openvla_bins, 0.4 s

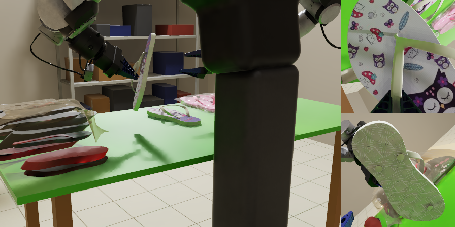R 47 -174 1275, -99 -1 -16, -15 40 90, 103. L -116 -120 1206, 67 52 53, -1 -70 71, 10. Camera 347, 0 -97 -23

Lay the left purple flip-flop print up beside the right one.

141 113 152 117 131 88 254 126 137 145 157 143 174 0
